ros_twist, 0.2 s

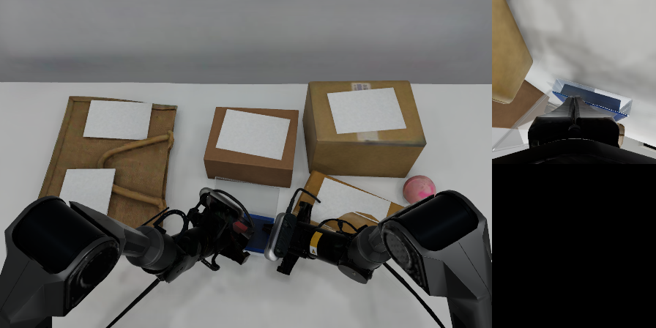R 343 -21 29, 47 67 -58, -88 33 -34, 0. L 337 47 57, 54 -47 -70, 65 76 0, 57. Camera 1 7 868, 51 3 -86, 2 -100 -2

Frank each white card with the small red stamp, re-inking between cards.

right_twist: {linear: {x: 0.001, y: 0.000, z: 0.004}, angular: {x: 0.00, y: -0.04, z: 0.03}}
right_gripper: {position: 0.000}
left_twist: {linear: {x: 0.004, y: -0.002, z: -0.031}, angular: {x: 0.00, y: 0.01, z: 0.00}}
left_gripper: {position: 0.058}
